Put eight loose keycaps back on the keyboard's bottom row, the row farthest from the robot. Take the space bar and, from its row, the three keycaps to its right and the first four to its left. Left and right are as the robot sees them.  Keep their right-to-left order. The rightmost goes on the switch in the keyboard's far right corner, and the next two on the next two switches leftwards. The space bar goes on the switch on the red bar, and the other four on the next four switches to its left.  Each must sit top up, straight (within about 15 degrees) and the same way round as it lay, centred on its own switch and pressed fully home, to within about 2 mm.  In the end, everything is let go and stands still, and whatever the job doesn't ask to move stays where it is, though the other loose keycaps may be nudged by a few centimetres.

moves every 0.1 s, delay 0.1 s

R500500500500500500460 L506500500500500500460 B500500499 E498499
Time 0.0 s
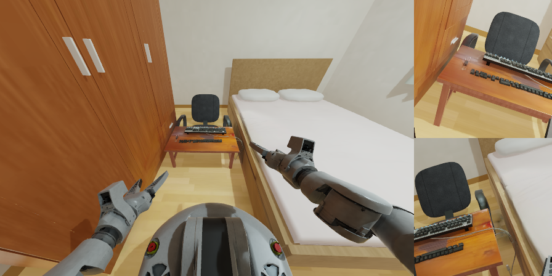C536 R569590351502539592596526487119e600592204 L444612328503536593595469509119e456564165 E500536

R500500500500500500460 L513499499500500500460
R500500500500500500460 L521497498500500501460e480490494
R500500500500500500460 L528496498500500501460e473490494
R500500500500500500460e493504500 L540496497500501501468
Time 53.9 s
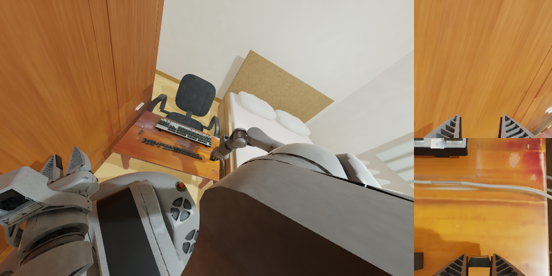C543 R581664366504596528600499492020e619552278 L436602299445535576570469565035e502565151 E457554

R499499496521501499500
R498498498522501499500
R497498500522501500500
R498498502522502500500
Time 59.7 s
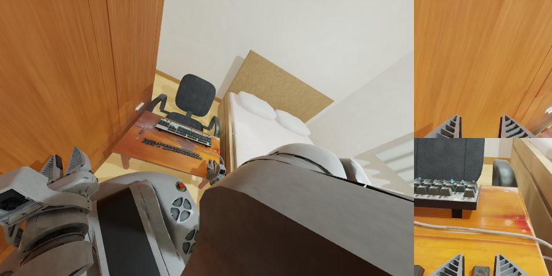C543 R581664363504543590600491499028e606565237 L436602299445535576570469565035e502565151 E457554

R498496498485479486500
R497497496484478485500
R496499495483477484500e531446537
R497500494482476483500e523448540
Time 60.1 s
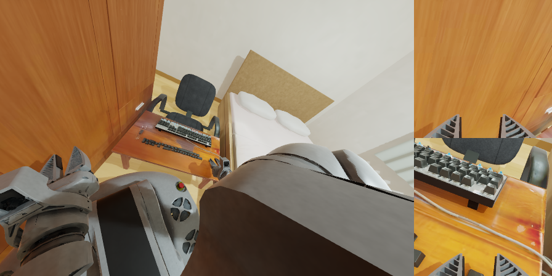C543 R580661365491560579592474530028e620547250 L436602299445535576570469565035e502565151 E457554

R499503493482477484500
R500505491482478484500
R501506493483479485500
R501507493484480485500
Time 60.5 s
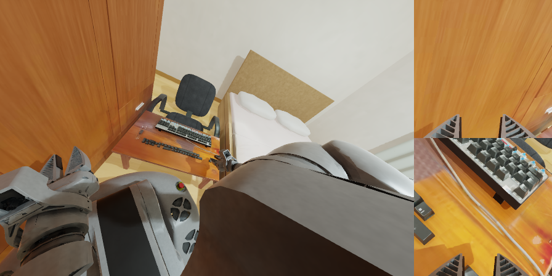C543 R580660366484578560571467562028e625531265 L436602299445535576570469565035e502565151 E457554

R503507494485482486500
R503507496486483487500e497498527
R503506497487483488500e496505524
R502503502488484489500
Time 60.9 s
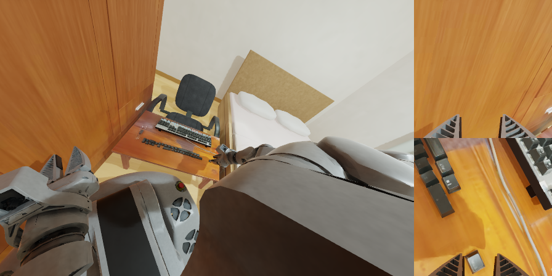C543 R581662364487591539546470584028e624527278 L436602299445535576570469565035e502565151 E457554

R500503504490486489500
R501506500490486489500
R500506498490487491500e492511523
R500505498491488491500e492514519
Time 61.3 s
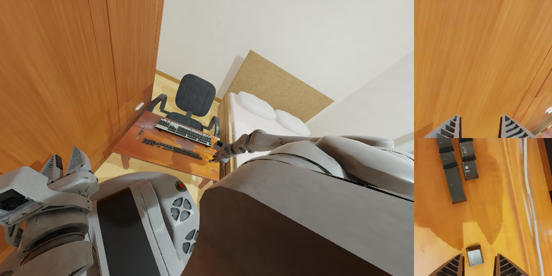C543 R582664364495597524524478594028e621529289 L436602299445535576570469565035e502565151 E457554

R498502503493490493500
R497501503493490493500
R498501503495493495500
R499503500497497498500e497509504
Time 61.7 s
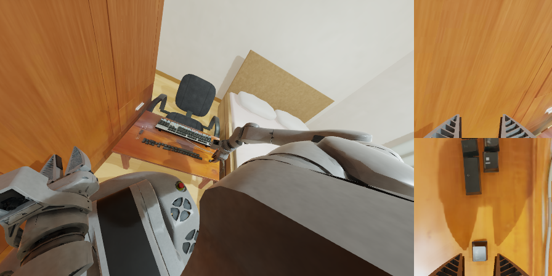C543 R581665364502599515510485598028e618532295 L436602299445535576570469565035e502565151 E457554

Re500509497
R497499505
R498500503
hold
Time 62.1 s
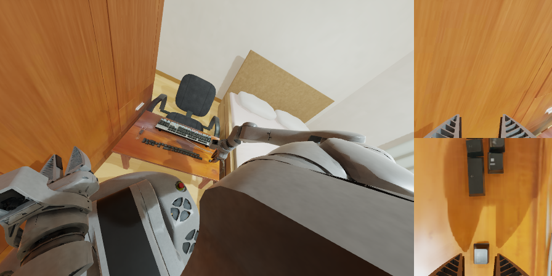C543 R581666364502599514510486599028e618534296 L436602299445535576570469565035e502565151 E457554

hold
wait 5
R501501501
R501501502
R499503503
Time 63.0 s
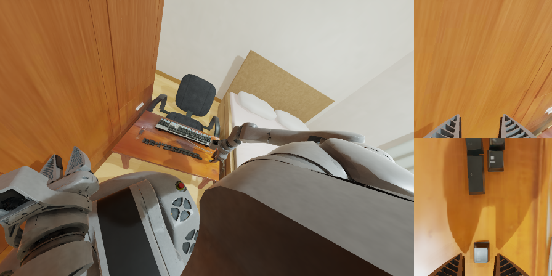C543 R582666365502599514510486599028e617534296 L436602299445535576570469565035e502565151 E457554

R498504502
R498504502
R498504502
R497503501
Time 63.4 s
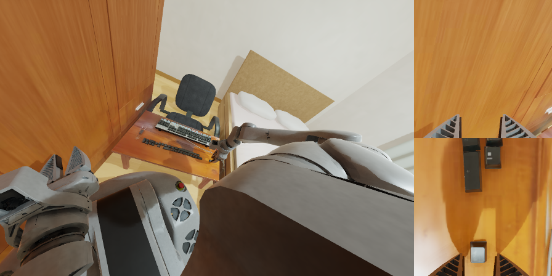C543 R582668366503599514510486599028e617535297 L436602299445535576570469565035e502565151 E457554

R497502500e500507497
R497501500e501507497
R496498504
R498499502
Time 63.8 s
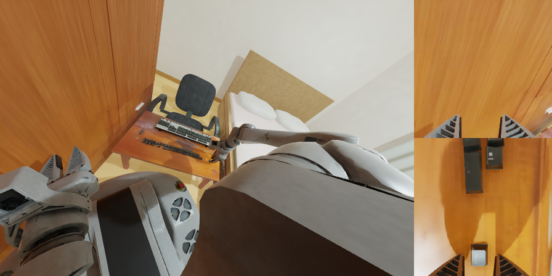C543 R581668366502599514510486598028e617536296 L436602299445535576570469565035e502565151 E457554

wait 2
R500501499
R499501500
R499503500
R499504500
R499504501
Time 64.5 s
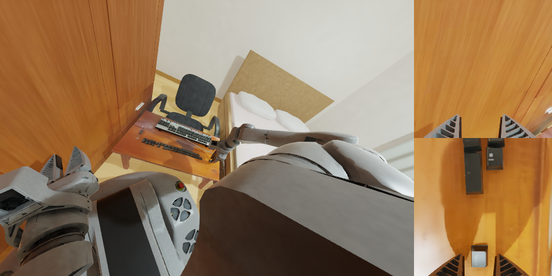C543 R582669365502599514510486599028e617537297 L436602299445535576570469565035e502565151 E457554

R498504501
R498503501e500507497
R497503501e501508496
R496500504
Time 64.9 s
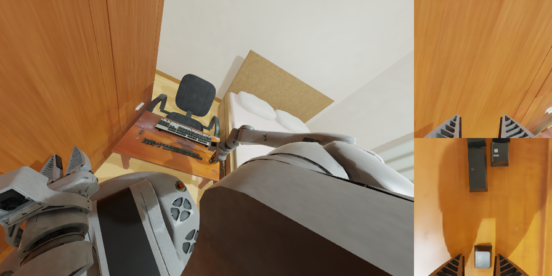C543 R582671365502599513510487599028e617538296 L436602299445535576570469565035e502565151 E457554

R498501503
R500501500501500500495
R500500501501500500495
R499500501500500500494
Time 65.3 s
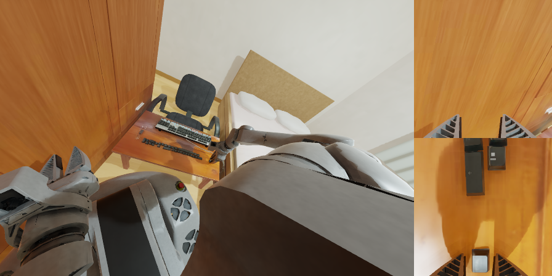C543 R581671365502599514510486599023e617539296 L436602299445535576570469565035e502565151 E457554

R501500501500500500494
R500500500500500500494
R500500500500500500494
R499500500500500500494
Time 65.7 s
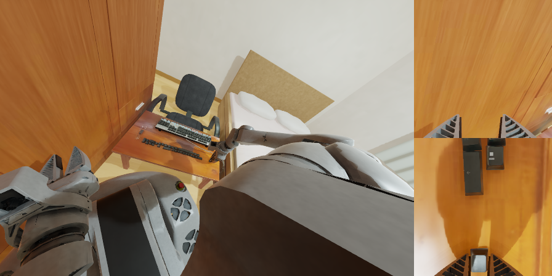C543 R582671366502599514510486599014e617539296 L436602299445535576570469565035e502565151 E457554

R500500500500500500495
R500501500500500500495
R500501500500500500495
R499500500500500500507
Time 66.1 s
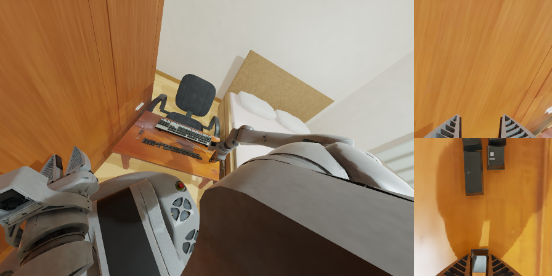C543 R582671366502599514510486599013e617539296 L436602299445535576570469565035e502565151 E457554

hold
hold
hold
R500494503
R500487506
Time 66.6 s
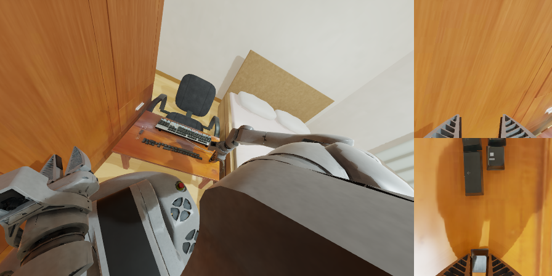C543 R581671366502599514510486599013e617539296 L436602299445535576570469565035e502565151 E457554

R501474512
R504467513
R505462520
R505460526499500500500
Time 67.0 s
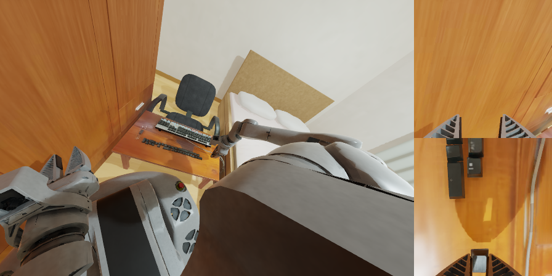C543 R581658372501599514509486599013e616538297 L436602299445535576570469565035e502565151 E457554

R503468537
R500478545498500500500e483507528
R496487553e475509536
R492490559
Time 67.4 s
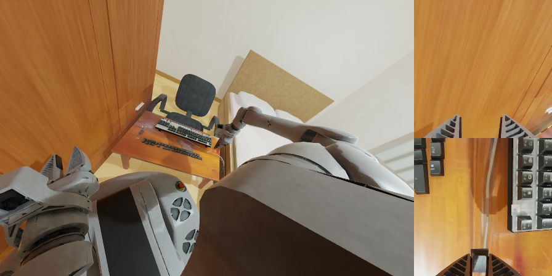C543 R583649388502599511510489599013e612539304 L436602299445535576570469565035e502565151 E457554

R492497557500499501500
R492501555
R486494572501499502500e459546545
R482490591503500503500e439559555
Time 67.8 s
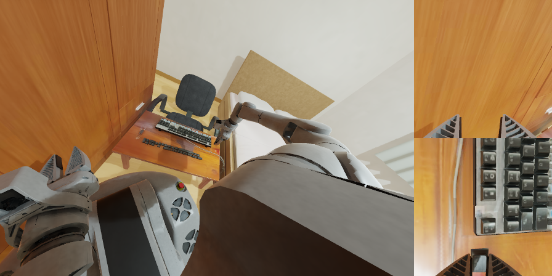C543 R585653397504600508509492599013e605545313 L436602299445535576570469565035e502565151 E457554

R479496595502500503500e424562562
R469504596500499504500e406560571
R456514586499497504500e402552572
R444521577498494504500e400541571
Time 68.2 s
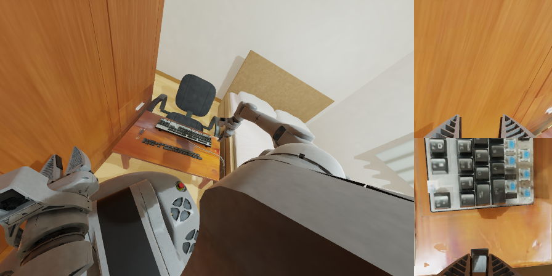C543 R595655408505599510516489598013e598556317 L436602299445535576570469565035e502565151 E457554

R437518567499492503500e408528566
R436511560499491502500e419516558
R441500551501491502500e435505547
R453489542502493502500e454498534
